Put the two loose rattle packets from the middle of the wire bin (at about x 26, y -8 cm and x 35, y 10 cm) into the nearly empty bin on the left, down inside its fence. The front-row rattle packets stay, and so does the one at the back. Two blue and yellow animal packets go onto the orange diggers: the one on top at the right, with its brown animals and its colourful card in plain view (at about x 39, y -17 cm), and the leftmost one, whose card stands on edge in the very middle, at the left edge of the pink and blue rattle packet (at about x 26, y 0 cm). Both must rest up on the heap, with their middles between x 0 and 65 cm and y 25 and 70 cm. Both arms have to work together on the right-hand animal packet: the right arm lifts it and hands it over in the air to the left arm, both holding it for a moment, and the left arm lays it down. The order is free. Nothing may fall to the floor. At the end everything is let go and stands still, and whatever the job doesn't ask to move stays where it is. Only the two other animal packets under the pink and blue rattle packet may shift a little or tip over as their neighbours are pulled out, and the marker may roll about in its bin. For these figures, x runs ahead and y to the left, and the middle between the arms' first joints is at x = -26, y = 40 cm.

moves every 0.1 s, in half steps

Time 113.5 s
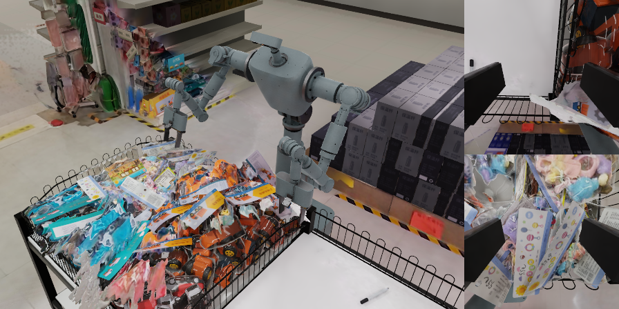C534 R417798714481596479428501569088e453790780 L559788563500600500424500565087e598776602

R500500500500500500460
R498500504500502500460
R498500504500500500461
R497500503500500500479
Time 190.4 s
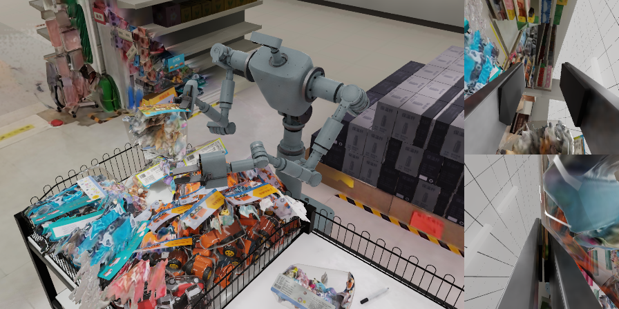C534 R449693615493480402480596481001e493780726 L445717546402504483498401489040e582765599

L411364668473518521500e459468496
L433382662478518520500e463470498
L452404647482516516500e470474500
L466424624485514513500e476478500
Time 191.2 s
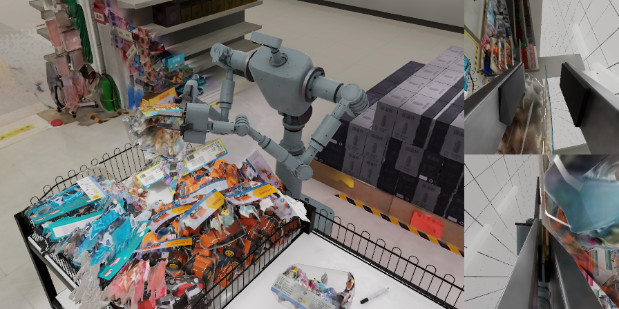C534 R449693615493480402480596481001e493780726 L430688588401485500515401507040e573757599

hold
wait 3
L494500511
L486500520
Re454514520 L484498525
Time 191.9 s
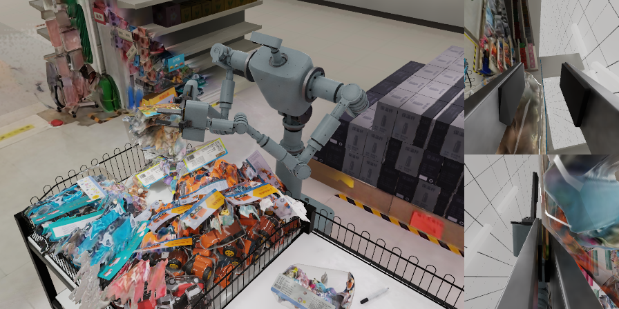C534 R449692615493479402481596481001e492780726 L429686590401484500516402508040e571757601

Re439518525 L484498525501502501500
R497504500 L486500523
L485502522
Re455510519 L483500523
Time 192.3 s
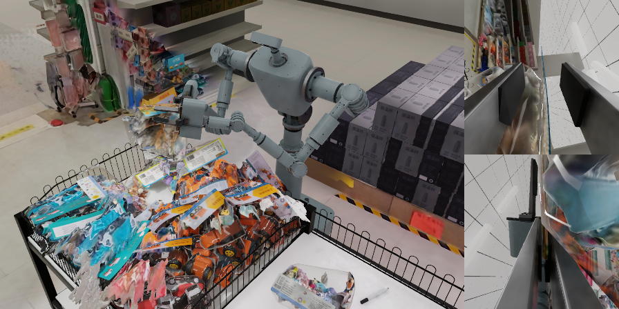C534 R449692615493479402480596481001e487782728 L425686595401484500516402507040e568757605

Re446510521 L482498524
L483498526
L486500523e491494505
L492500512500500500460e500496494
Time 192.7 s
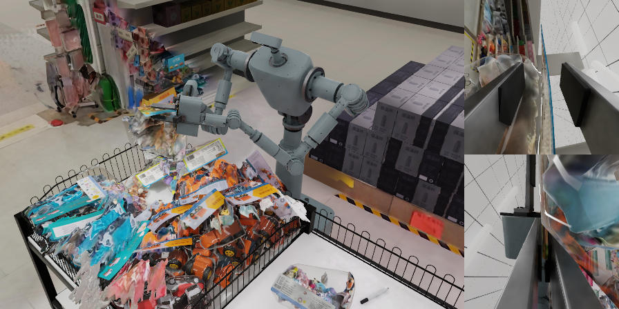C534 R448693615493480402480596481001e482783730 L422686600401484501516402506040e565757608

Re475504509 L497502503497500500460
Re480502507 L500500500499500501476
hold
hold
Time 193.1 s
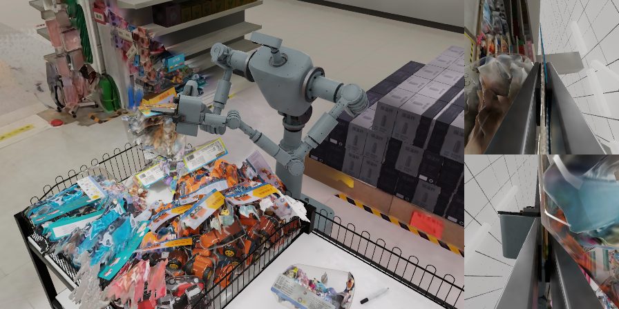C534 R448693615493480402478596482001e480783731 L422686600401483501517402507002e566756607

hold
hold
hold
hold
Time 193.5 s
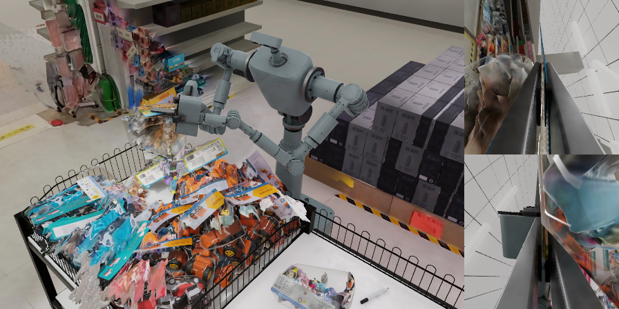C534 R448693615493480402478596482001e479783731 L422686600401483501517402507002e566756607

hold
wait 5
R500500500500500500540
R500500500500500500540
R500500500501502507528
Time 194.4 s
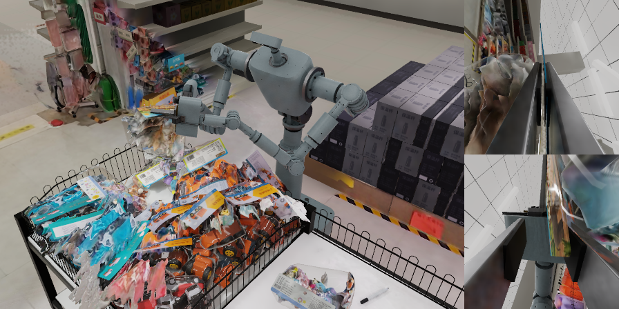C534 R448692615493479402481596481039e479783731 L422687600401484500516402508002e566757607

R500500500501502504507
hold
hold
hold
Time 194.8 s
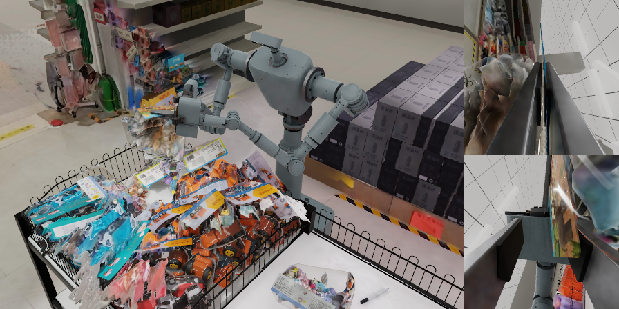C534 R448692615493479402480596481043e480783731 L422688600401484500516401507002e566757607

hold
R509504508
R519506512
R523508514
R523508517e502512520
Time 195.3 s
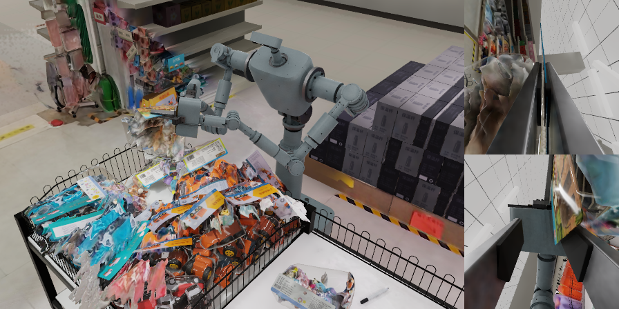C534 R452693618493479403480596481043e482784733 L422688600401484500516401507001e566757607

R522508515e496512522
R516508512 Le504494486
R516506512 Le505494485
R515506511
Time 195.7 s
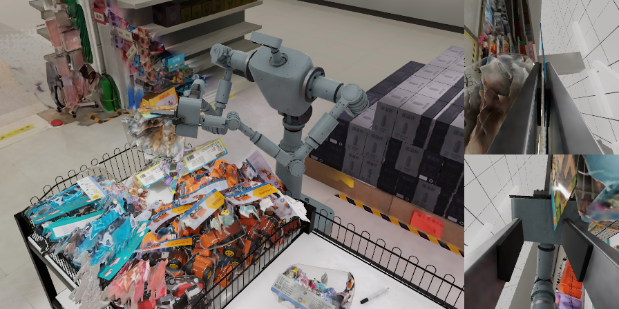C534 R456694621493479403479596481043e482786736 L422688600401484500516401507001e567756606

R515506511
R514506509
R514504509e494506514
R512504508e491506514
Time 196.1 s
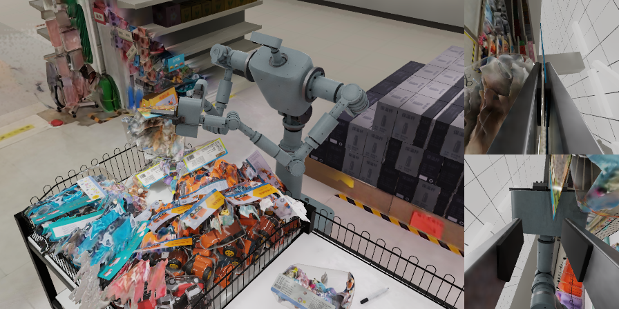C534 R459695622493479402480596481043e484787739 L422687600401484500516401507001e567756606

R509504508
R508504506
R508504506
R508502506
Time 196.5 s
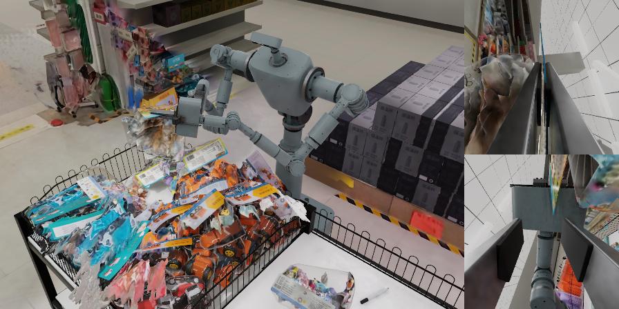C534 R461696624493479403479596481043e484788740 L422687600401484500516401507001e567756605

R507502505 Le503494489
R505502503e490502507 Le503494489
R503488500e485496492 L499486499
R500472500 L500472500
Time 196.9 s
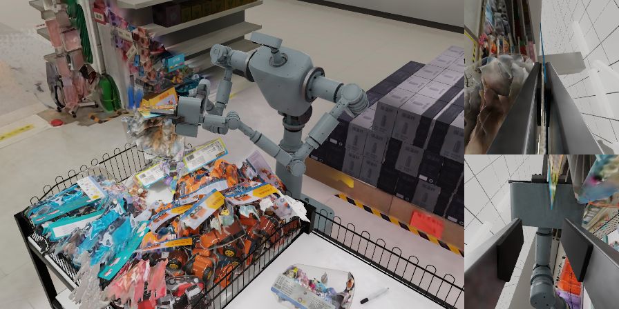C534 R462695624493480402480596482043e483788740 L421686600401485500515401508001e567755604

R499476501 L501478501
R500492500 L500492500
hold
hold
L502502493503500497499e501500499
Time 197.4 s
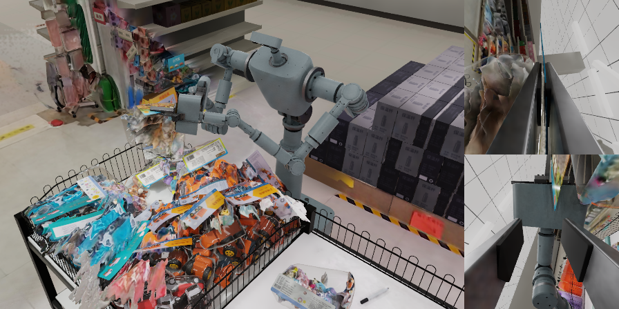C534 R462692624493479403479596481043e482787738 L422684599401485500515401507001e566754604

L507510469509498498499e504506502
L518518439516496497499e508514506
L530534414523496493499e511522512
L541546399527498492499e513526518
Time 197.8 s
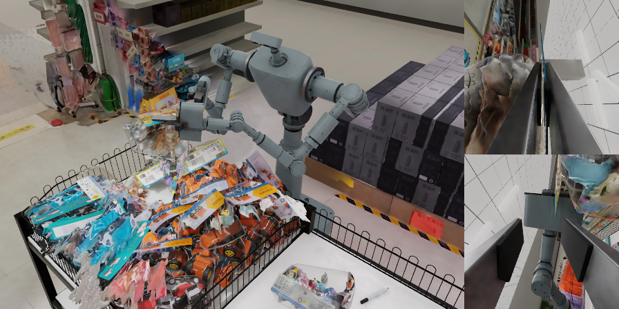C534 R462692624493479403479596481043e483787738 L426689585401489497511401495001e568757606

L554554393532500493499e516532521
L568562396536502498499e518536527
L582566403535506501499e521540532
L594566410534508505499e519538536
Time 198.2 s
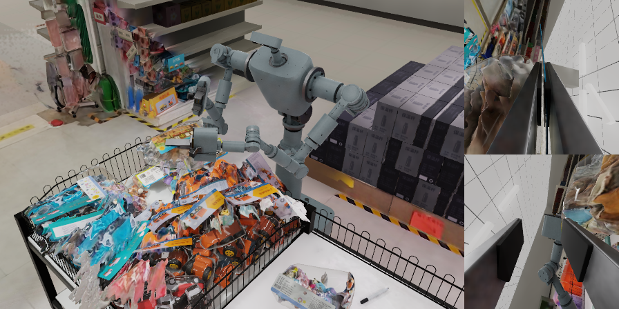C534 R462692624493479403479596481043e483787738 L442703565400492499508404472001e571764612

L606556421532508512499e519538539
L618550434529508517499e520538541
L626540443523506523499e520534544
L632532452516504526499e519530542
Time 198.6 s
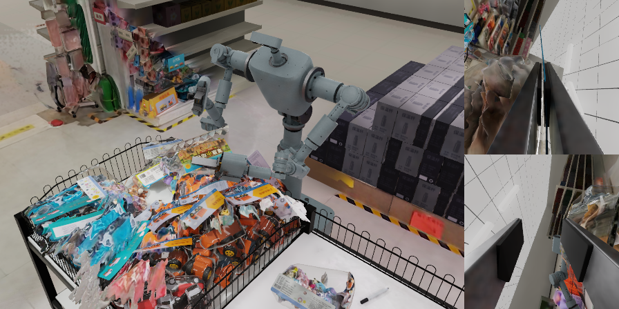C534 R462692624493479403479596481043e483787738 L467712553403478503519412455001e575772621

L633526459510502529499e516526539
L626520467506498527499e515522538
L616514474503494524499e512520535
L600512483502494520499e511516530
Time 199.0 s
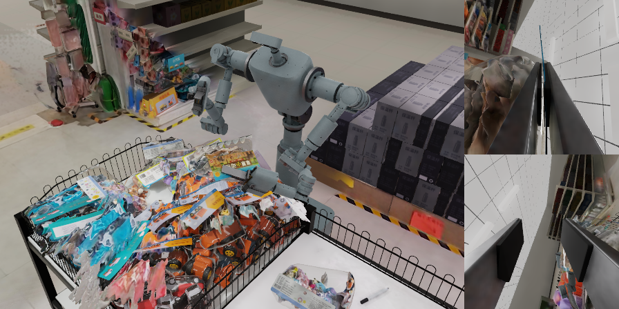C534 R462692624493479403479596481043e483787738 L493717548409460500536419454001e578776628

L576510489501496516499e507510520
L543504494501498510499e505506512
L514502495e501502504
hold
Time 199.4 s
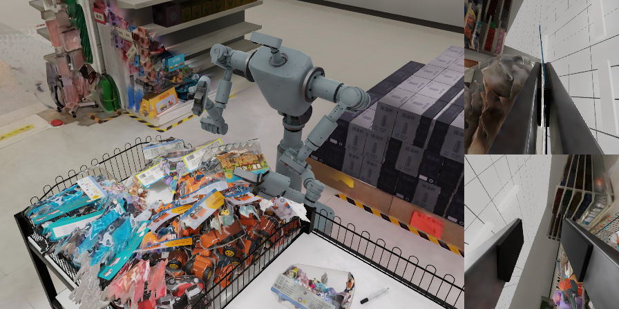C534 R462692624493479403479596481043e483787738 L501718547411454499542421455001e579778631

hold
hold
hold
hold
hold
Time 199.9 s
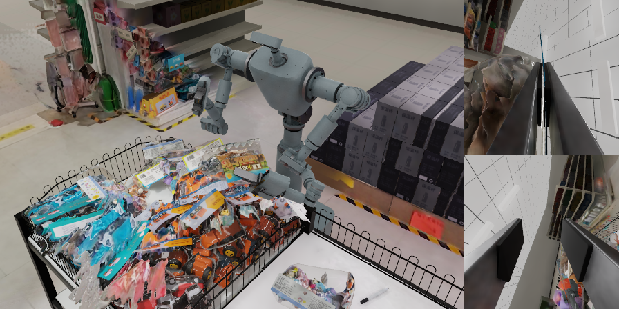C534 R462692624493479403479596481043e483787738 L501718546411454499542421455001e579778631

hold
L500502500
hold
L500504500e539522492
L500506500e552530489
L500514503
L500510503
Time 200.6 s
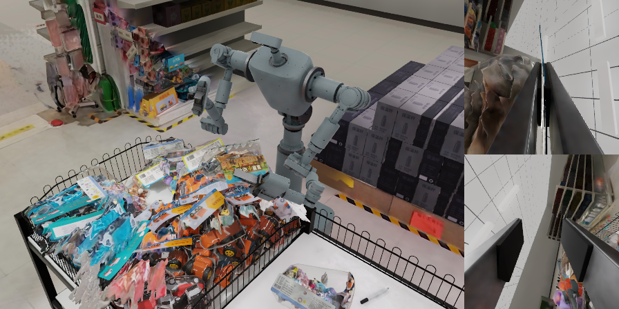C534 R462692624493479403479596481043e483787738 L501719546411454499541421454001e586781629

L500506500e537518491
L500506500e549522486
L500508503
L501506501
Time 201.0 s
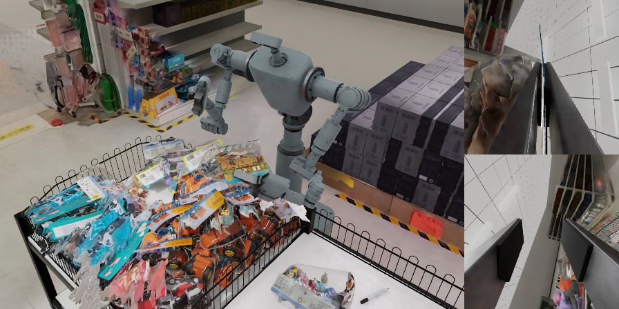C534 R462692624493479403479596481043e483787738 L501720546411454499541421454001e592784627

L500504500e530512492
L500506500e538514488
L500510503
L500506500
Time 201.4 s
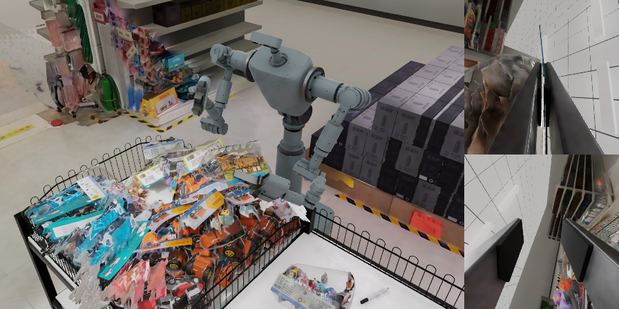C534 R462692624493479403479596481043e483787738 L501720546411454498542421455001e596785626

L500506500
L500506500e530510492
L500506500e535510488
L500508503
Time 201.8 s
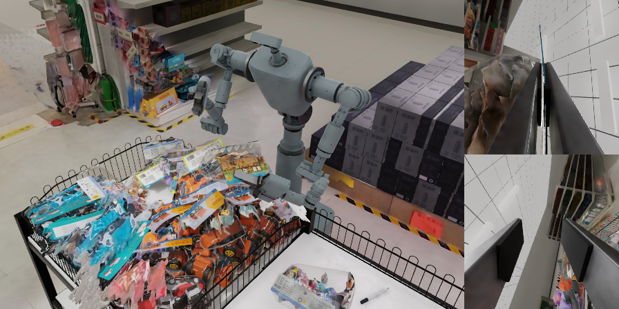C534 R462692624493479403479596481043e483787738 L501720546412453499542421455001e600786624

L500506500
L500500500
L500500500
hold
hold
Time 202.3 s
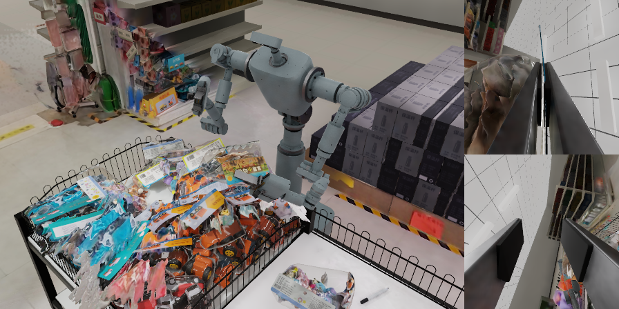C534 R462692624493479403479596481043e483787738 L501720546412453499542422455001e600787624

L500502500500500500539
L500500500500500500539
L500500500500500500525
hold
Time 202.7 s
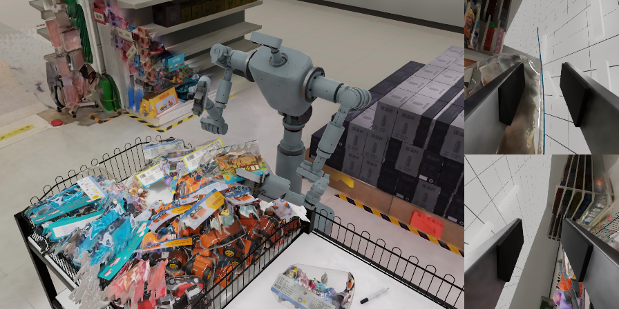C534 R462692624493479403479596481043e483787738 L501720546412453499542422455040e600787624

hold
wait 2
L503508492
L508514482
L510516478
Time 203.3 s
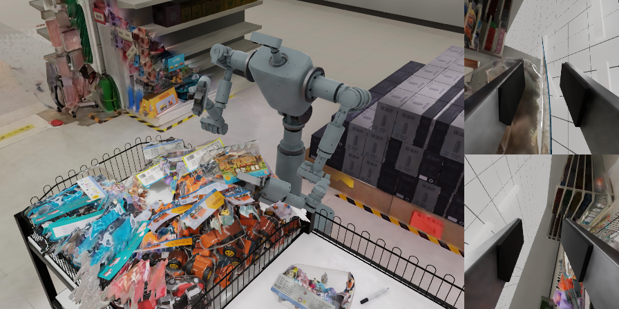C534 R462692624493479403479596481043e483787738 L502723544411454499542422454040e601786623

L511516479
L510516481e521500481
L508516479e521500481
L510518481
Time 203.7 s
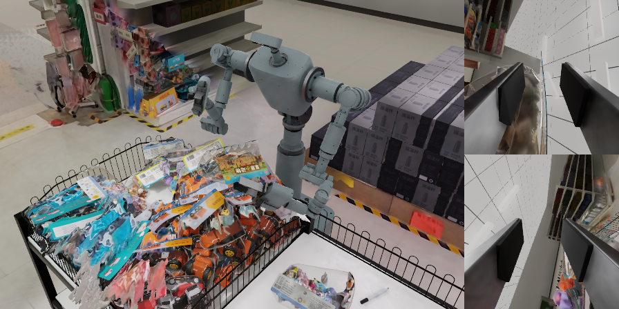C534 R462692624493479403479596481043e483787738 L503726541412453499542422454040e604786620

L510518481
L510516478
L510514478
L537482470
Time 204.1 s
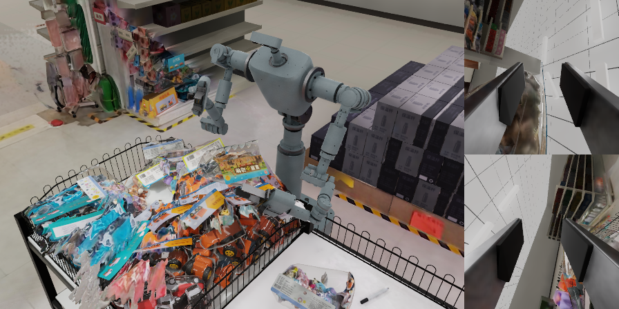C534 R462692624493479403479596481043e483787738 L506730536411454499542422454040e605785617

L565452458
L573440453
L572440452
L543464473
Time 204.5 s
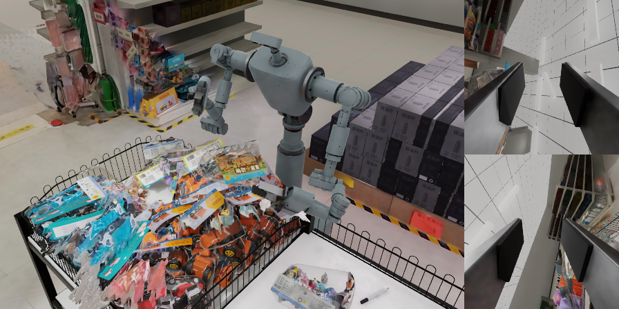C534 R462692624493479403479596481043e483787738 L520718526411454499542422454040e612783608

L513488491
hold
hold
hold
